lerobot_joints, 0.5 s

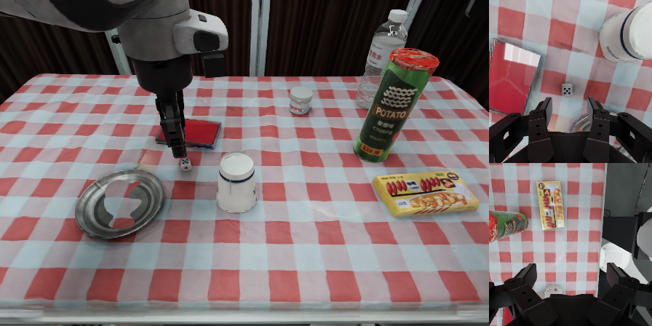R joints -1 -39 1 -154 -1 112 44, 321 -253 303, -5 -2 -100, -100 -2 5, 85. L joints -6 12 -15 -143 6 154 8, 436 79 77, -1 0 -100, -98 -19 1, 44. Camera 90 -23 377, 69 -2 -72, -2 -100 2
{"right_j1.pos": -0.7, "right_j2.pos": -39.5, "right_j3.pos": 0.6, "right_j4.pos": -154.3, "right_j5.pos": -0.6, "right_j6.pos": 111.9, "right_j7.pos": 43.9, "right_grip.pos": 100, "left_j1.pos": -5.7, "left_j2.pos": 12.0, "left_j3.pos": -14.7, "left_j4.pos": -143.2, "left_j5.pos": 6.4, "left_j6.pos": 154.3, "left_j7.pos": 8.3, "left_grip.pos": 52}

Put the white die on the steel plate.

{"right_j1.pos": -0.7, "right_j2.pos": -39.5, "right_j3.pos": 0.6, "right_j4.pos": -154.3, "right_j5.pos": -0.6, "right_j6.pos": 111.9, "right_j7.pos": 43.9, "right_grip.pos": 100, "left_j1.pos": -6.3, "left_j2.pos": 13.2, "left_j3.pos": -14.1, "left_j4.pos": -142.6, "left_j5.pos": 7.6, "left_j6.pos": 154.8, "left_j7.pos": 7.0, "left_grip.pos": 52}
